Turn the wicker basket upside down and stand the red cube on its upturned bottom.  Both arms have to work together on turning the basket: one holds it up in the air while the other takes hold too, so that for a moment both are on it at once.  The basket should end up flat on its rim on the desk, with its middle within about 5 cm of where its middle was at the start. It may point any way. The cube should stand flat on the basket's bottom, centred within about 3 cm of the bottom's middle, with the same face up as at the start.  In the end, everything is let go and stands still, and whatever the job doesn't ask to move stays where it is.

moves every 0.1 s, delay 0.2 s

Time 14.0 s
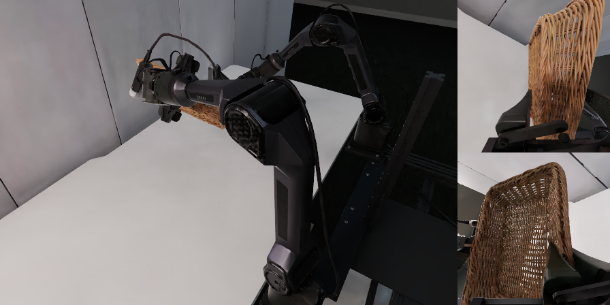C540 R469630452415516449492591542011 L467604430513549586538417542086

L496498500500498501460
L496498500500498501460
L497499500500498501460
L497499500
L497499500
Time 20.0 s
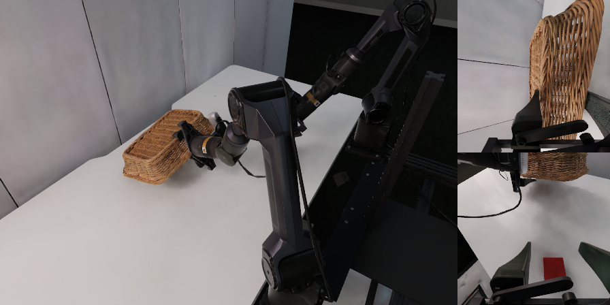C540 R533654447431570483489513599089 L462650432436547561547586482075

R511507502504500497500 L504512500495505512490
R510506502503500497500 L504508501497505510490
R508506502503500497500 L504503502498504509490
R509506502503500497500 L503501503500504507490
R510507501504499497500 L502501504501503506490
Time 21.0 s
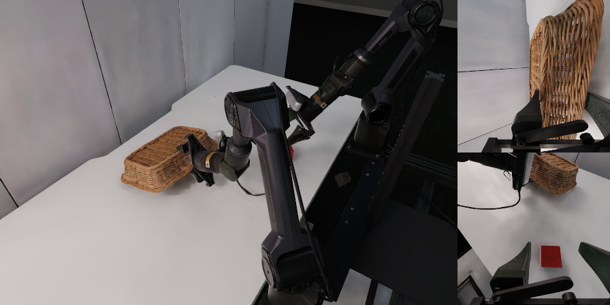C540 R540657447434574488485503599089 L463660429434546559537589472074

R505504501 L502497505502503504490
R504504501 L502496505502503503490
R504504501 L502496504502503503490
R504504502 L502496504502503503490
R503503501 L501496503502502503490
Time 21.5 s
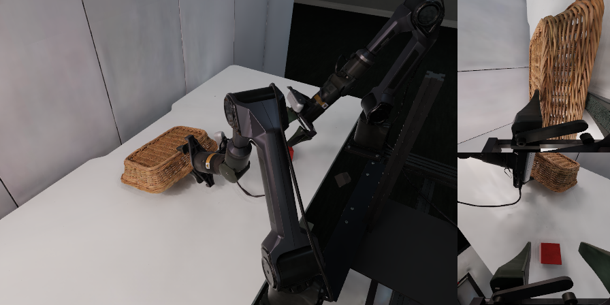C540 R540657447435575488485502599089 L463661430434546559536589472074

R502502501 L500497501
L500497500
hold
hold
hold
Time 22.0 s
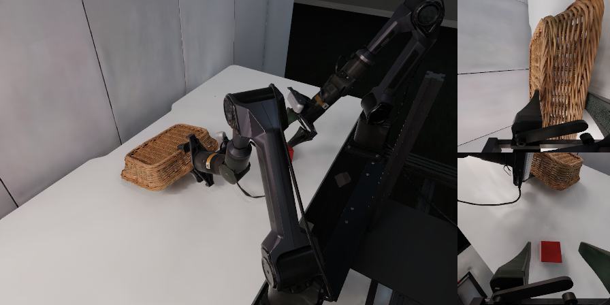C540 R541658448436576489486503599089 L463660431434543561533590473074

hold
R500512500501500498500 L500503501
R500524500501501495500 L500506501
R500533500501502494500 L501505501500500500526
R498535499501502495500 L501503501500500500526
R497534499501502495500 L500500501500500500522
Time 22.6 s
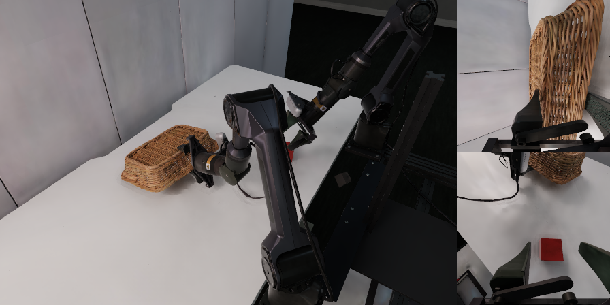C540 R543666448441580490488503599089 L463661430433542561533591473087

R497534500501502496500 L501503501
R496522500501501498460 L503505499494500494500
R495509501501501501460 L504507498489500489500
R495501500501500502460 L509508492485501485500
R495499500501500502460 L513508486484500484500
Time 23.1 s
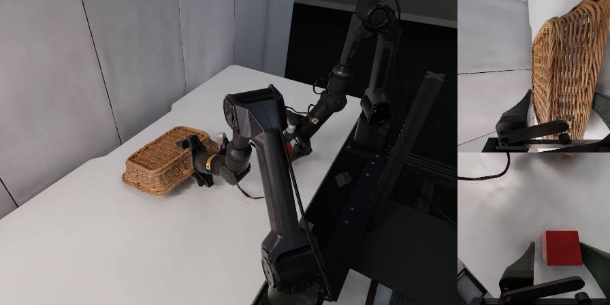C540 R543676448446584492490503599053 L464661431436548560536588468099

R495500500500500502460 L519506479487500486500
R496500500500500501460 L523503475489499489500
R497500500500500501460 L519491471496498488500
R497500500 L515485471501498485500
R497500500 L510483473504497485500
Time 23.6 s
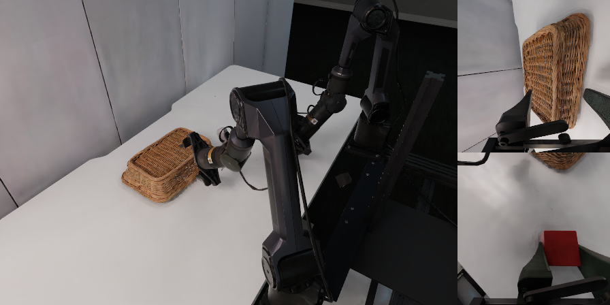C540 R543676448445583492490503599049 L469657424442562553548578461099

R498500500 L507491481503498488500
L506494484502498490500
L507496485501499490500
L507495485501499490500
L507497486500499491500
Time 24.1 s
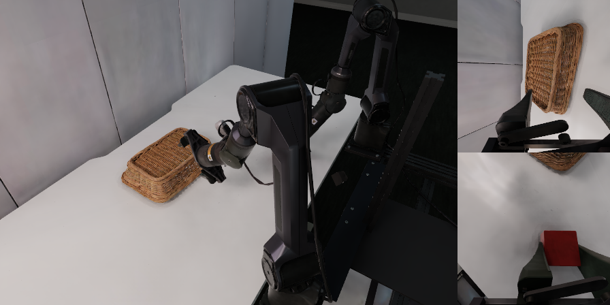C540 R542676448445583492490503599049 L470650418447564556557576469099

L507500487500499492500
L506501488499499493500
L506502489499499493500
L506502489499499493500
L506502489499499493500
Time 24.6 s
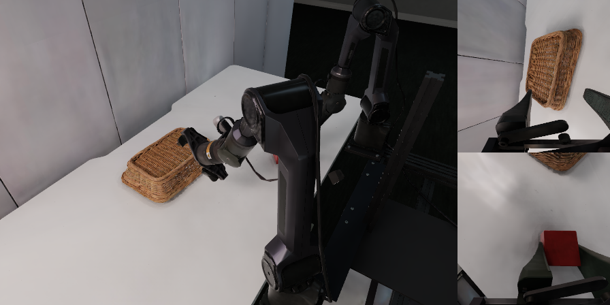C540 R542676448445583492490502599049 L470645415449564557562574473099

L506504490499499494500
L506506492498500495500
L505508494497501495500
L505508494497501496500
L505508495497501496500
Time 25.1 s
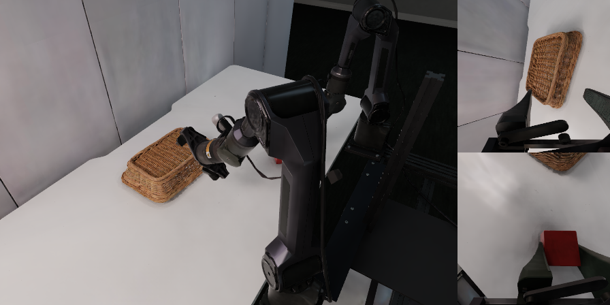C540 R542676448445583492490502599049 L470644414450564558565572475099

L505507495498501496500
L504507496498500497500
L503505497
L501502499
L500502499
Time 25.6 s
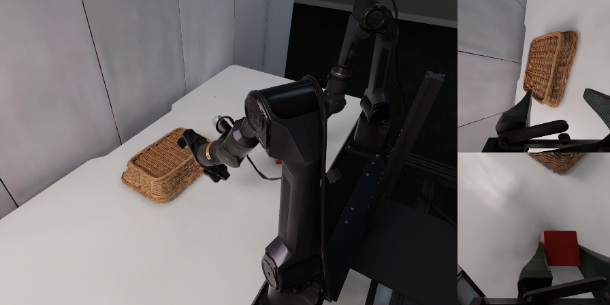C540 R542676448445583492490502599049 L471645412452567557566570474099

hold
hold
hold
R481488499500500502490 L502485488504497494500
R462475498501501505490 L504469477509494489500
R448464497500502505490 L506457468513491485500
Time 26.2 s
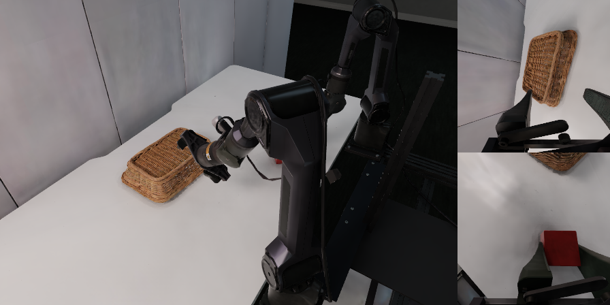C540 R539675448445583493489502599049 L472643410453567557569568476099

R444458497500503506490 L507454466515490485500
R445458496499503503490 L509455465515489485500
R446459494499503501490 L510455465515489485500
R451465494 L510460468513490487500
R457470495 L510465472511490488500
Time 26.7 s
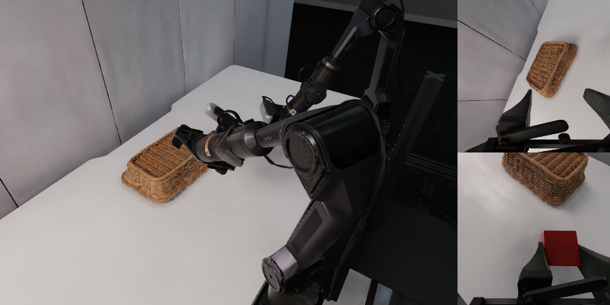C540 R516661446440580494490500600049 L474624396457563564583555501099

R462477495499502498490 L509470474510490489500
R463481495499502497490 L509471473509490491500
R462482495499502497490 L509470473509490492500
R461482495499502497490 L510470474510490491500
R460484494499502497490 L510470473510490492500
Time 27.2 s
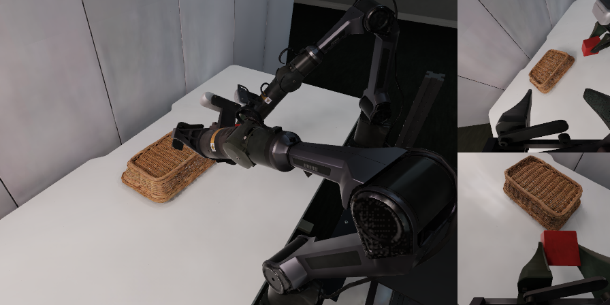C540 R500653444442581495492501600049 L478612386457560567588543518099

R459486494499502497490 L511468474510490493500
R459488494499502497490 L512467474511490493500
R459490494499501497490 L507477482507493495500
R459491494 L503487491504496498500
R458492494500501498490 L500492498
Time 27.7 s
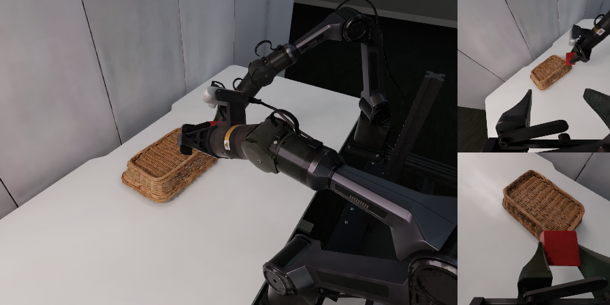C540 R480650442446584495493502600049 L483601375453556568588531535099

R458494494 L499494500
R458496494 L499494501
R461496495 L499495501
R473495497 L499495501
R478494497 L499497501
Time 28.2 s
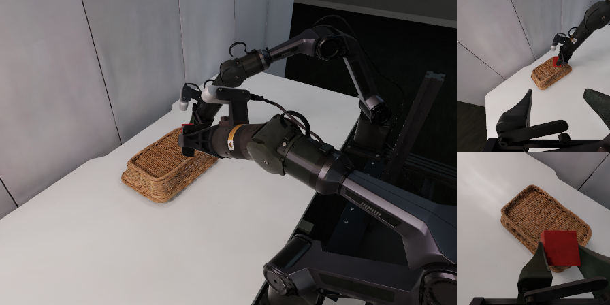C540 R463651439448585495494502600049 L483600374453556568588530537099

R480494498 L500498500
R481494498499500502490
R484493498
R486493498
R488491499
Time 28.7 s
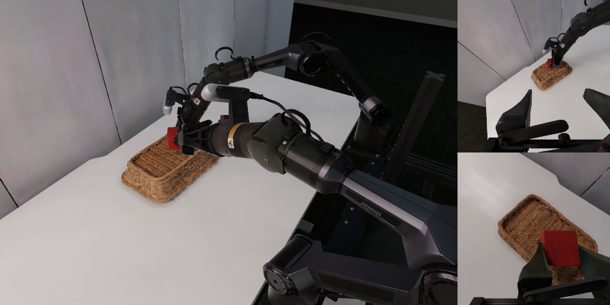C540 R455653438448585495493502600049 L482600374453555569588530537099

R490491500
R491491500500501502490
R491491500
R491491500
R494490500
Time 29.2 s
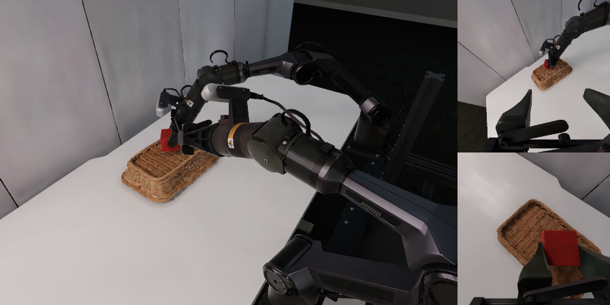C540 R451654437448585495493502600049 L482600374453555569588530537099

R497489500
R499488500
R499488500
R499489500
R499489501
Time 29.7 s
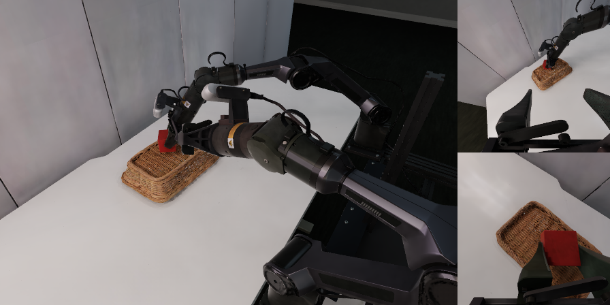C540 R450654437448585495493502600049 L482600374453555569588530537099

R499489500
R499490501
R499491501
R499493501
R500496501
R500498501
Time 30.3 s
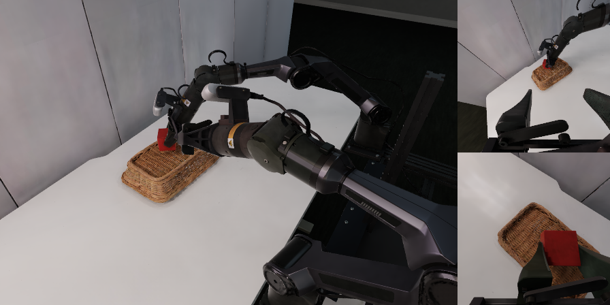C540 R450652437447585495494502600049 L483600374453555569588530537099

hold
hold
R500502500
R500502500
R500502500
R500502500
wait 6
R499506499
R497511497
R496515497
R496515497
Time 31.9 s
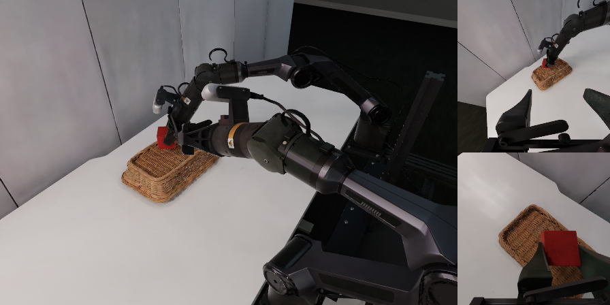C540 R450653437447585495494502600049 L483600374453555569588530537099

R496511498
R496506499
R497506499
R498509499
R499511499
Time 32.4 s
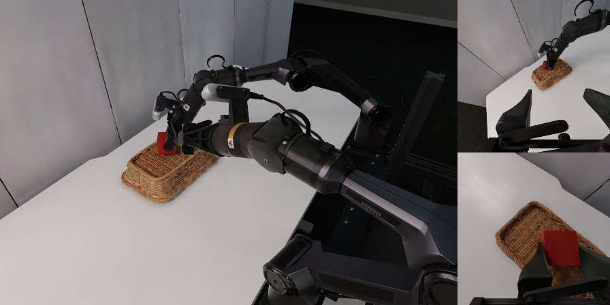C540 R449656437447585495494502600049 L483600374453555569588530537099

R499512500
R499509499500500501526
R499507500500500500526
R501507500500500499522
R501506500
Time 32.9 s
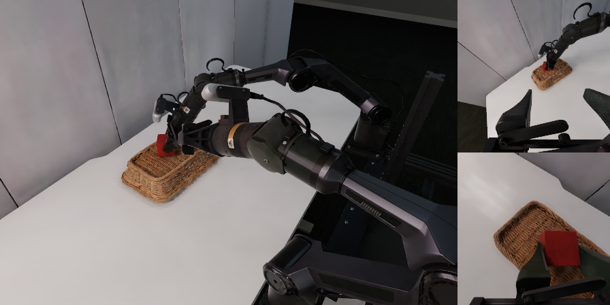C540 R448658436446584495494502600070 L483600374453555569588530537099

R501506500
R501506500
R501505500
R500504500
R500502500
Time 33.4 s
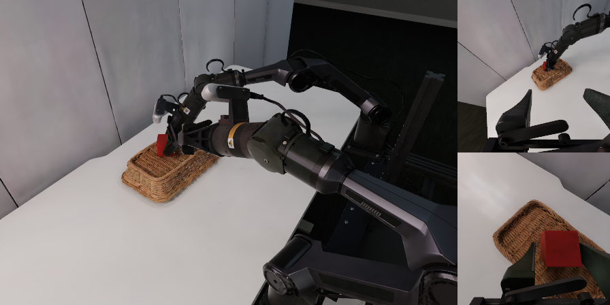C540 R448659436446584495494502600074 L483600374453555569588530537099

hold
hold
hold
hold
R512479501500500500515
R524459502500500500515
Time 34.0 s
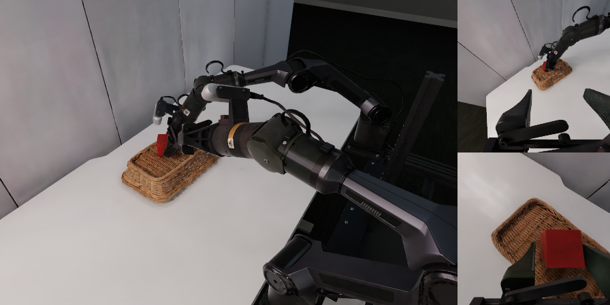C540 R448660436447584495494502600074 L483600374453555569588530537099

R532441502500500501508
R533431502
R523451501
R514476501
R508496500
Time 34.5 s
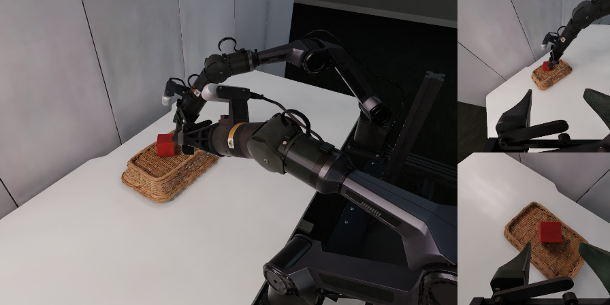C540 R458640437445583495494502600088 L483600374453555569588530537099

R506504500
R505502500
R503499500
R502497500
R501497500
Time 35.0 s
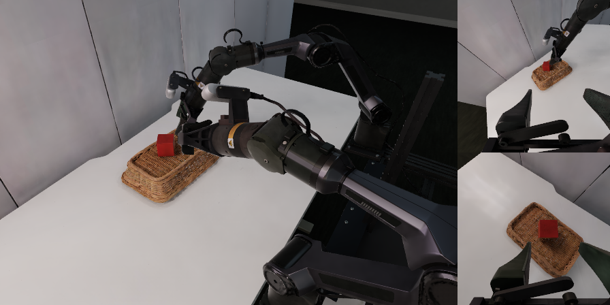C540 R460640437446584495494502600088 L483600374453555569588530537099

hold
hold
hold
hold
hold
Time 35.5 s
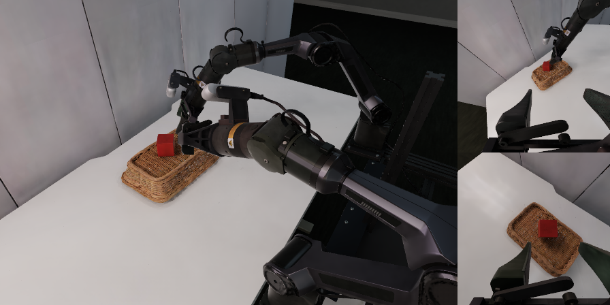C540 R460639437446584495494502600088 L483600374453555569588530537099

hold
hold
hold
hold
hold
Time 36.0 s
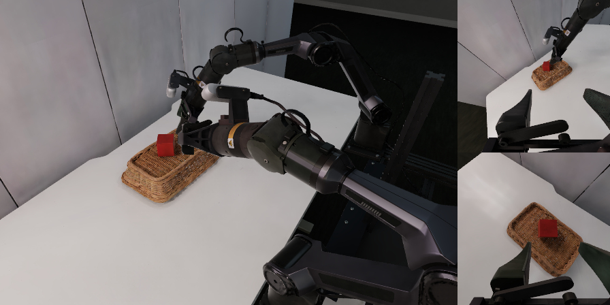C540 R460639437446584495494502600088 L483600374453555569588530537099

hold
hold
hold
hold
hold
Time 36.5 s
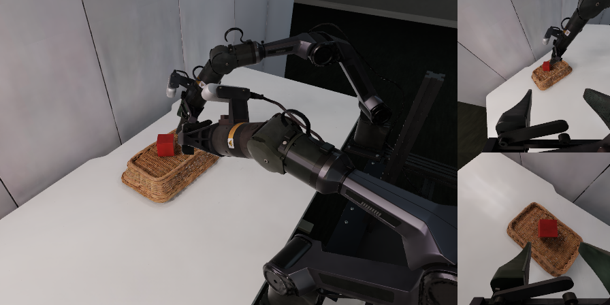C540 R460639437446584495494502600088 L483600374453555569588530537099

done
